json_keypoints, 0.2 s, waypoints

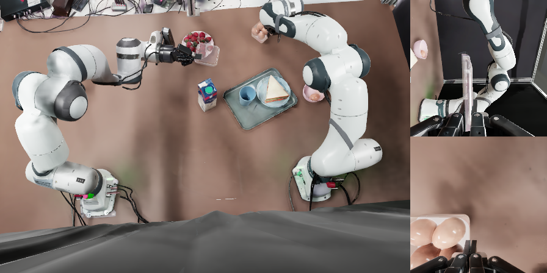R 738 -393 91, 0 0 -100, -75 -67 0, 3. L 470 -2 333, -24 -96 10, 3 9 100, 9. Camera -143 3 1304, 26 -1 -97, -6 -100 -1
{"right": {"points": [738.0, -393.1, 211.1, 746.5, -385.4, 91.1, 729.3, -400.8, 91.1]}, "left": {"points": [499.4, 113.6, 320.8, 470.6, -0.8, 347.0, 469.7, -3.5, 318.2]}}

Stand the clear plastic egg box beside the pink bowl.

{"right": {"points": [736.6, -393.3, 217.0, 743.8, -386.6, 97.0, 728.9, -400.0, 97.0]}, "left": {"points": [499.5, 113.7, 320.8, 470.6, -1.2, 342.6, 470.0, -3.0, 322.7]}}
